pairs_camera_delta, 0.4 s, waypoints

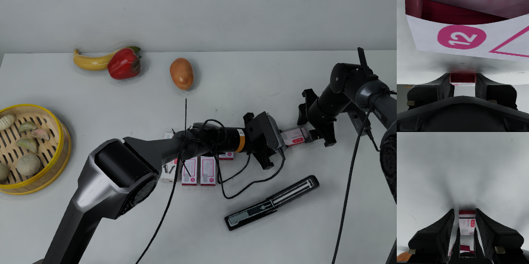R 270 -4 887, -12 44 89, 25 88 -40, 43. L 200 21 883, 83 2 55, -27 -86 43, 36. Camera 830, -3 -43 -90

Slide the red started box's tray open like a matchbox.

R: position x=+0 y=+4 z=+0 rotation rx=-1.3 ry=-0.1 rz=-1.0 grip=-8 | L: rotation rx=+0.0 ry=+0.0 rz=+0.2 grip=-1
